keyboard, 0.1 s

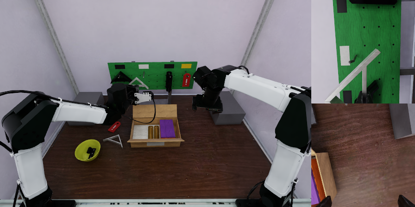R 237 478 526, 6 95 30, 99 -1 -17, 84. L -97 407 635, 28 3 96, -3 100 -2, 4. Camera 664, 0 63 77, 100 0 0

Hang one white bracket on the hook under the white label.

R> x1 L> d1 f1 w4 x4
